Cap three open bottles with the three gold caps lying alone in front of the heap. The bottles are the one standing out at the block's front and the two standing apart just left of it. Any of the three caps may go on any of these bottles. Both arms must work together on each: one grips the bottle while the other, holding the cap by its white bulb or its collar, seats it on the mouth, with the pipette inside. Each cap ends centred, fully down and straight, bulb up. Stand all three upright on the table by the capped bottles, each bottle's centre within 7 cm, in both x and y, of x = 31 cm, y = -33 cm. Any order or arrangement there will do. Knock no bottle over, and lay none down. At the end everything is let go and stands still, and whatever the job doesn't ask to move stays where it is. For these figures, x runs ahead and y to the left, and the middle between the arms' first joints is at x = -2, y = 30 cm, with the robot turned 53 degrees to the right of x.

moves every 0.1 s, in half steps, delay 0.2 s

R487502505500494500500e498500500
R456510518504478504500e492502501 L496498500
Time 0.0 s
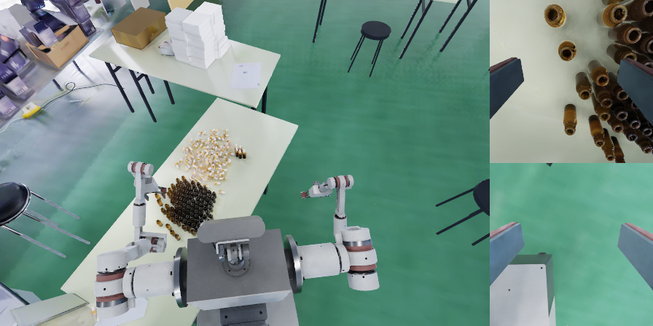C557 R580814394497596526600501507078e603802320 L378811393501600501599499512078e378790330

R413518527507458509500e486504503 L494498499
R370524529509442511500e479504506
R333526523511430515500e475504512
R302524510512422519500e471504513
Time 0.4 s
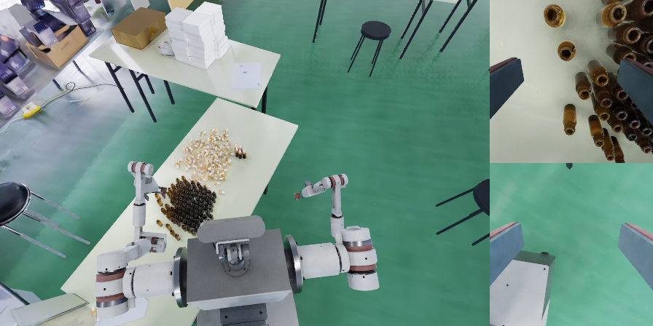C557 R562818398484595527593505537078e601802320 L378811393501600501599499512078e378790330

R284520492516420526500e469504513
R276516471517420530500e469504509
R280510450519426532500e467502511
R291502437519434534500e469502511
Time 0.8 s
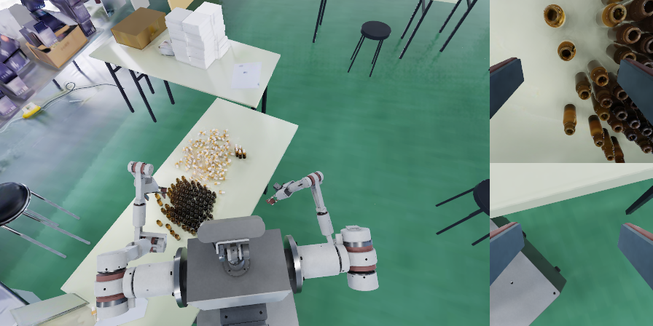C557 R522822397455587519557512581078e595803323 L378811393501600501599499512078e378790330

R314500431515442534500e469500513
R340496434513452531500e471500511
R369496441513464529500e477500510
R400496452510474523500e483500504
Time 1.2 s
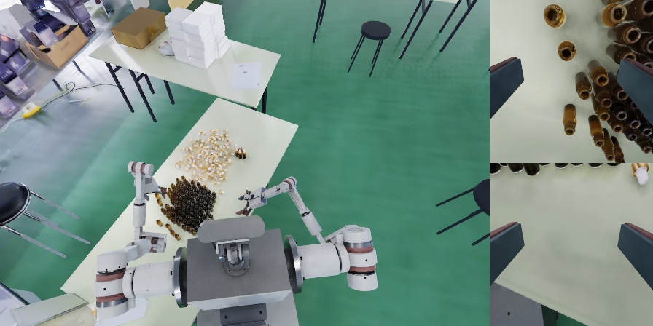C557 R478822383429570500508509599078e589803325 L378811393501600501599499512078e378790330

R431500467507484515500e483500506
R459498484505492511500e490500501
R484500496e496500500
R495500506
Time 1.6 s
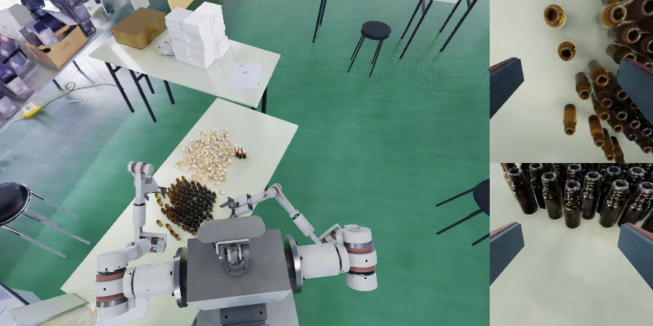C557 R459821373420559489489502599078e586803327 L378811393501600501599499512078e378790330

R499500506
R499498506
R497498506
R498500504
hold
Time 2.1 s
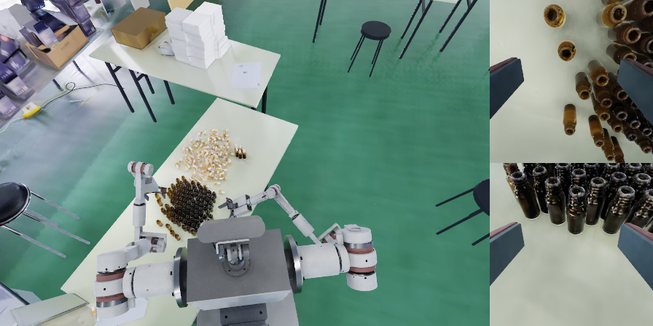C557 R458821373419558489488502599078e585803327 L378811393501600501599499512078e378790330

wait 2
R498502502500500500494
R496504502500500500494
R494506501500500500487
R492510501500500500487
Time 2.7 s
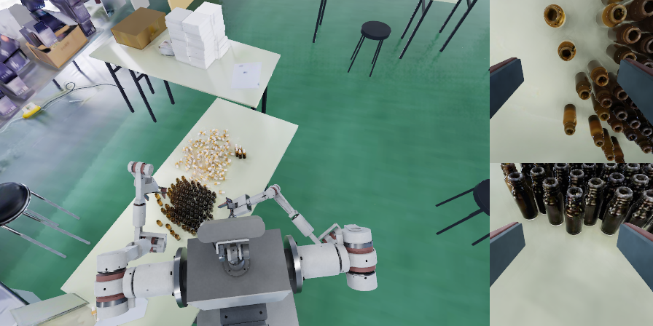C557 R457821373419558489488501599075e585803327 L378811393501600501599499512078e378790330

R492510501500500500487
R492508499500500500487
R492508501500500500487
R492510501500500500487
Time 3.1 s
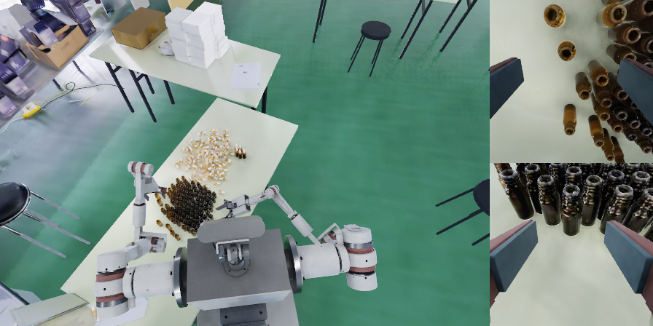C557 R456823374419557490488501599057e584803327 L378811393501600501599499512078e378790330

R486510501500500500487 Le514502501
R482510498500500500488 Le516502502
R480506496500500500493
R480506496
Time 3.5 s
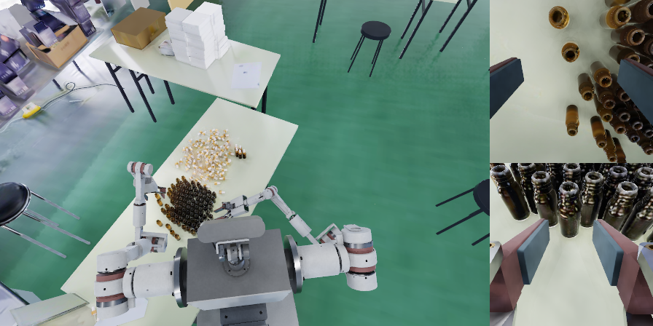C557 R453825374419557490489501599037e582803327 L377811394500600502599499513078e379790330

R486504499
R490502499
R494500499500500500494
R498500500500500500494
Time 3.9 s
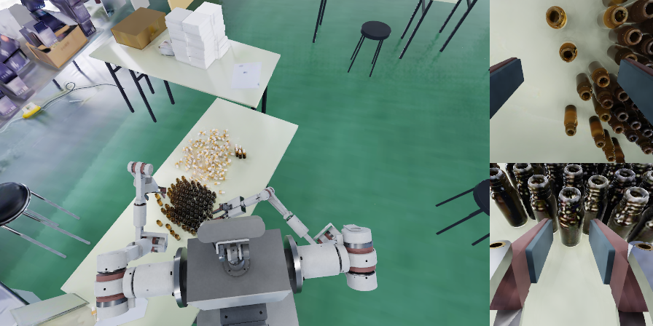C557 R450826373419557490488501599033e580803327 L377811394501600502599499513078e379790330

R498500500500500500487
R498500500500500500487
R500500500500500500487
R500500500500500500488
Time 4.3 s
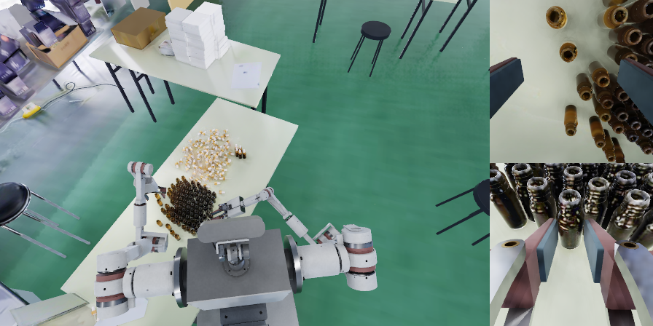C557 R449826373419557490488501599022e580803327 L377811394501600502599499513078e380790330

R500500500500500500494
R500500500500500500494
R508488501500500500494 L518486506500516500494
R516476502500500500504 L533472513500534500494
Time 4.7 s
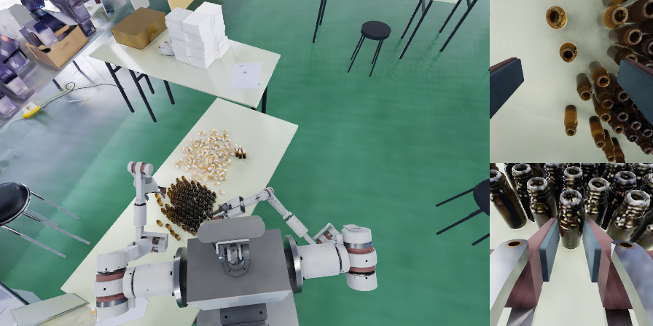C557 R449826373419557490488501599021e580803327 L377811394501600502599499513078e380790331

R526446505 L540438520500538500487
R534420505 L546408521502536502487
R531422507 L561406530504532500487
R527430507 L573416535502528500487
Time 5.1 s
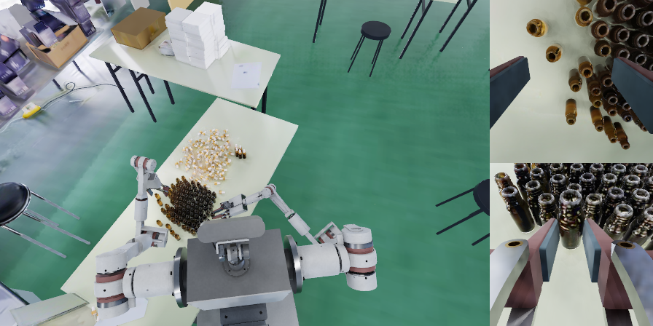C557 R453818373419558490488501599021e581802329 L384802396501600500599499489067e381785337

R514462505 L542454520500516500489e534468540
R502490504 L511488507500504500494e517492510
hold
hold
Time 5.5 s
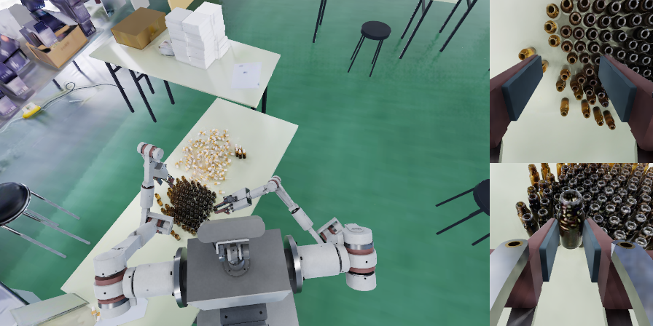C557 R457806375418557491488500599021e583800334 L395788401501600502596500472050e387776349

hold
R514508544498508498500e507494513
R553522656498528498500e524482537
R613530779500552498500e544468561
R584518685500536498500e530478541
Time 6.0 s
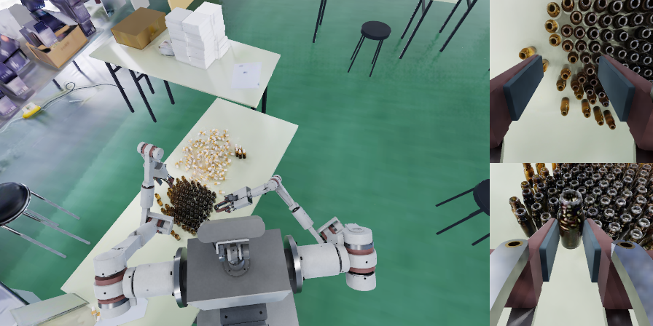C557 R462809389419558497498502600021e586798337 L395788401501600502596500473050e387776349

R617508701500540498500e534472546
R690504790500562500500e550454563
R634496684502540500500e536470540
R612492628502530500500e525476529
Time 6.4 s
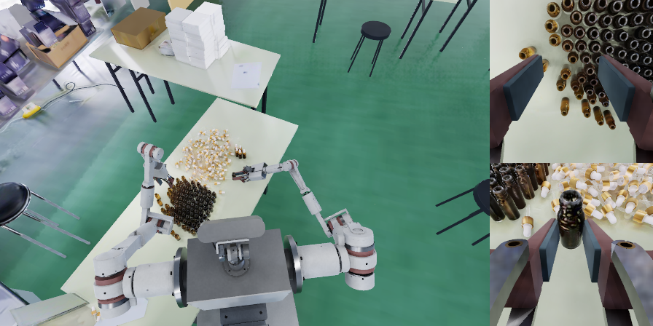C557 R486812436423559524530502595021e592793346 L395788401501600502596500473050e387776349

R612492624500530502500e523476528
R560492560500514502500e515486516
R507498509
hold
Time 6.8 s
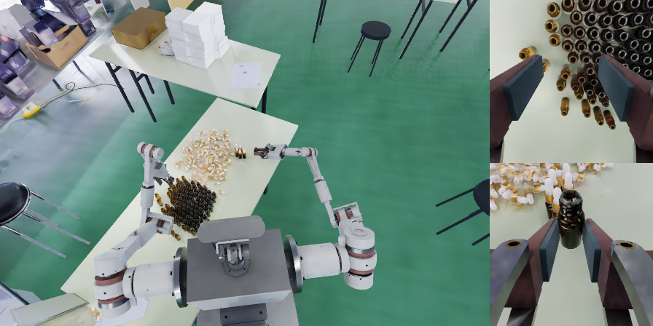C557 R511810466430557543553501585021e599787353 L395788401501600502596500473050e387776349

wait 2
L509502509502506500500e500498502
L535506530502524500500e503492508
L571514553502544500500e508482519
L604524567502562500500e509472527
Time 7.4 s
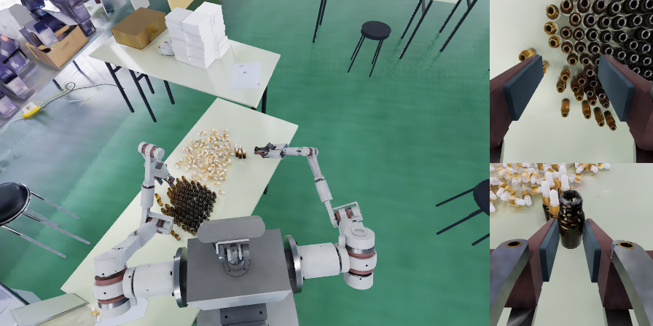C557 R511810466430558542552501585021e599787354 L397789402501600502595500468050e387776349

L628536567502574502500e513466531
L639548560502578502500e517462534
L638560548500578502500e517458536
L627570535498574504500e519456534
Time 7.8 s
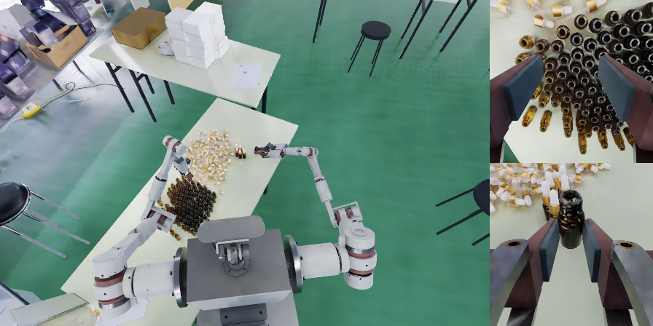C557 R511810466430558542552501585021e599787354 L426798418502600503561501421050e390769356

L608576523498566504500e519456532
L585574515498556504500e517460528
L557564510497546506500e516466522
L535548510500532504500e513474515
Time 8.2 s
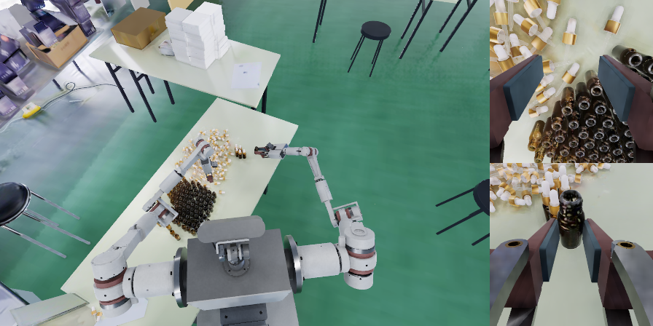C557 R511810466430558542552501585021e599787354 L448812423502600501519500402050e393761361

L518528506500518502500e507486509
L504510500500506502500e502494504
hold
hold
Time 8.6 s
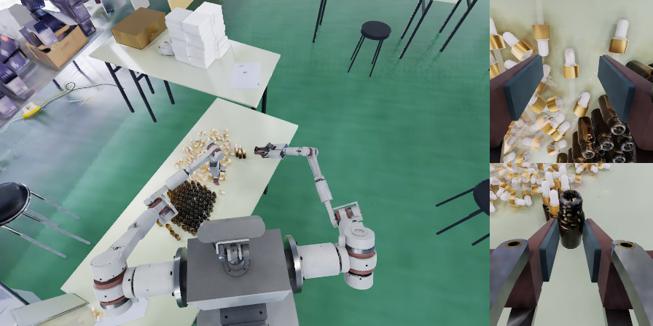C557 R511810466430558542552501585021e599787354 L455821425500600500497500400050e395757364

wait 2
L502504502500498500494
L504508502500494500494
L504510500500492500487
L504512500500492500487e517516490
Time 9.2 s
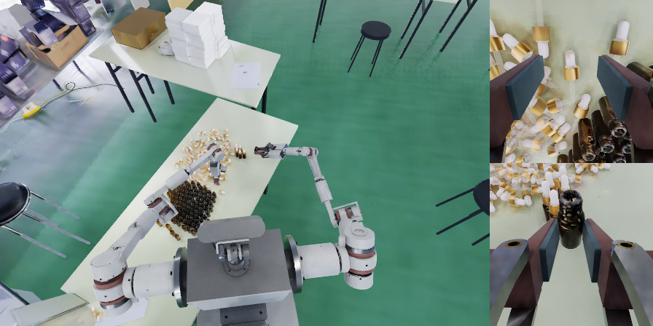C557 R511810466430558542552501585021e599787354 L456821425500600500499500400045e396757364

L504514502500494500487e517518490
L506518499498496498487
L502522498500498500490
L500524498500500500495
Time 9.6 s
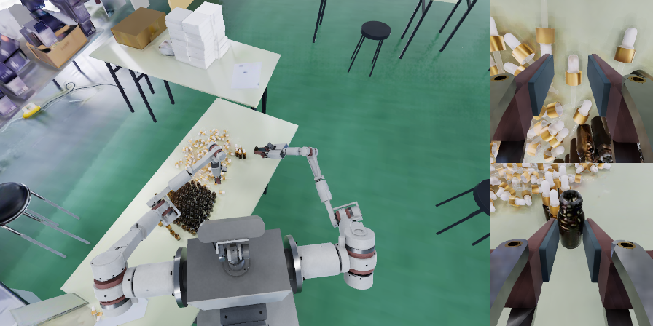C557 R511810466430558542552501585022e599787354 L456824426500600500504500400026e398759363

L500524498
L500524500
L500520500
L500514498e511512491
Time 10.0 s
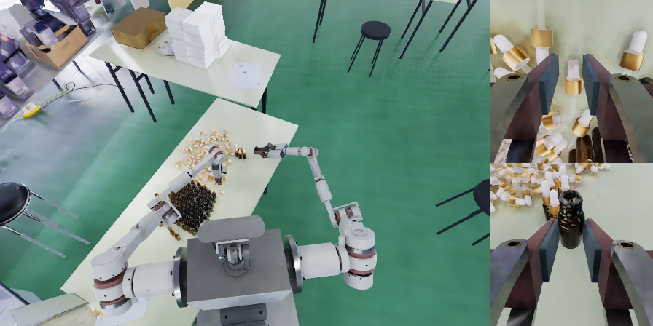C557 R511810466430558542552501585022e599787354 L456828426501600500505500400022e399760362

L500506498500500500494e509510493
L502502498500500500494
L500500500500500500488
L500500500500500500490
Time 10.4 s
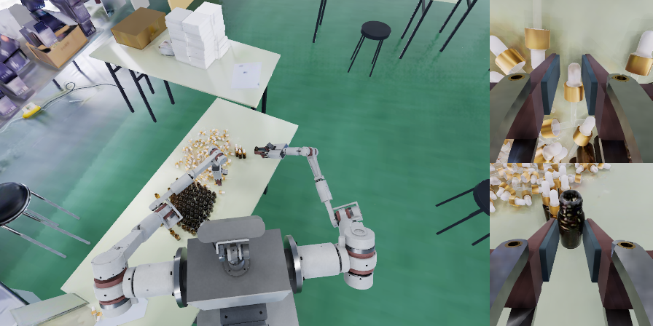C557 R511810466430558542552501585022e599787354 L456831426500600500505500400017e400762361

L500500500500500500492
L500500500500500500493
L500500500500500500495
L500500500500500500495
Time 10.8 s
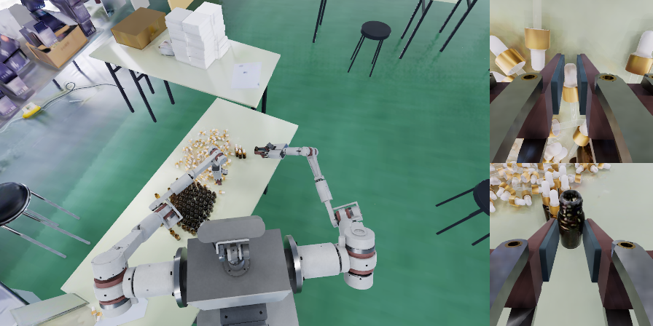C557 R511810466430558542552501585022e599787354 L456831426500600500505500400011e400762361

L506484505500498500504
L509470507500494500500
L536456526500482500500
L558448542500472500500
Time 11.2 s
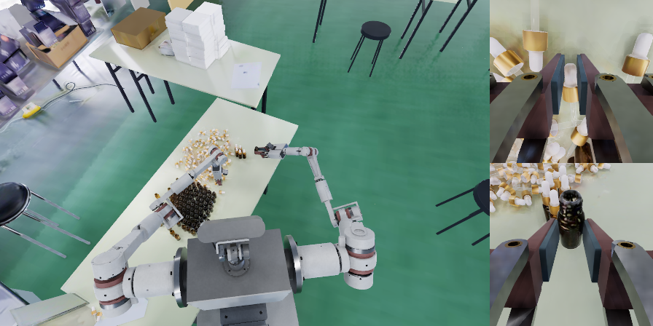C557 R511810466430558542552501585022e599787354 L457830426500600500506500400011e402761362

L560448542500474500500
L553454537500476500500
L530474521502488500500
L510490505e499486506
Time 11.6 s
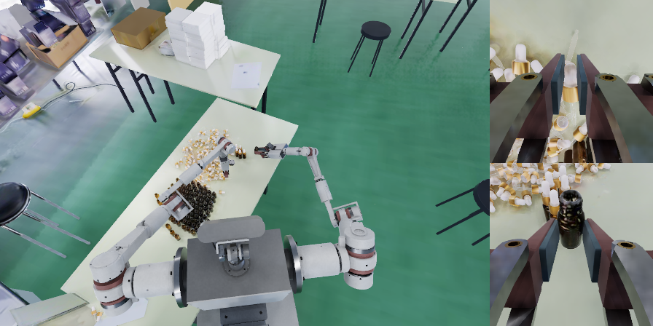C557 R511810466430558542552501585022e599787354 L469819435500600499527499404011e414749366

Le489492505
L496502500
hold
hold
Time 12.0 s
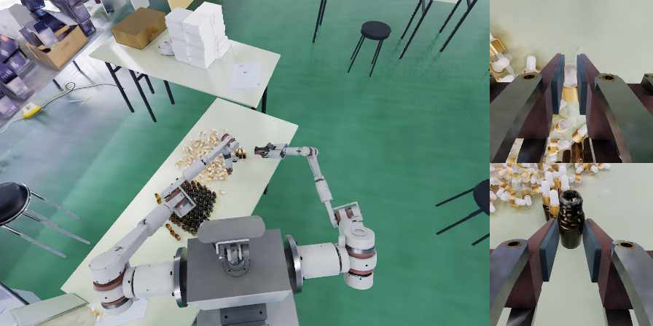C557 R511810466430558542552501585022e599787354 L470818435500600500527500404011e417745368

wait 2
L500500500500452500500
L500500500500406498500
L513492507507444491500
L523484514518486486500e454528497
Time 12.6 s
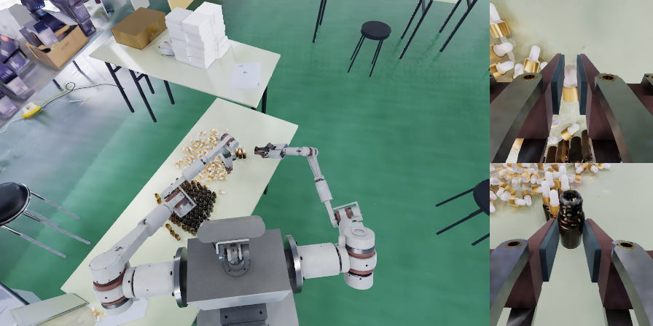C557 R511810466430558542552501585022e599787354 L469817436500600501561501421011e415747367

L528478521524492482500e440536494
L524478524528494481500
L530478523528492479500
L528478523528492481500
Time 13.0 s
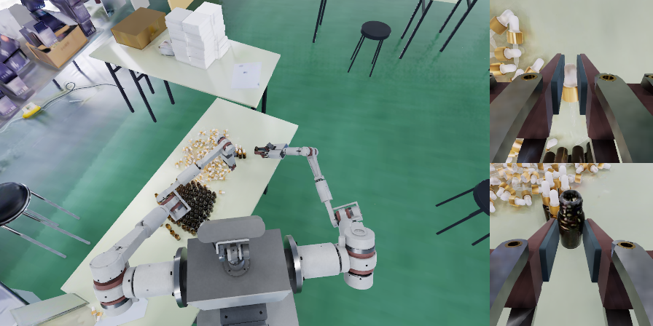C557 R511810466430558542552501585022e599787354 L477812441513597519568505427011e408754365

L530478521528492481500
L530478521526492479500
L530478521526492479500
L530478521528492481500
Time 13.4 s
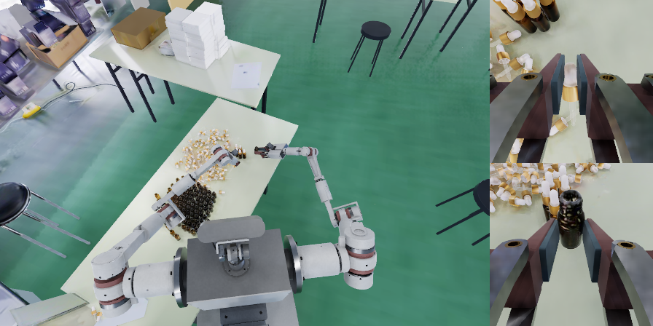C557 R511810466430558542552501585022e599787354 L484806447526588541574508434011e402765359

L532478519528492481500
L530478519526492479500
L530480519526492479500
L530480519526492481500e519550450
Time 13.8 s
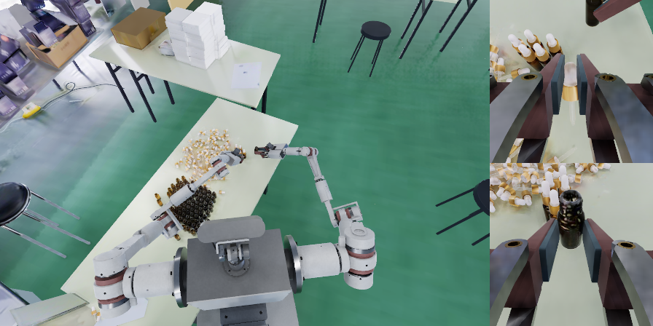C557 R511810466430558542552501585022e599787354 L491799452536571561580510441010e400775351

L532478519526492481500e527548446
L534478520526490479500
L532480519526492481500
L532482517526492481500
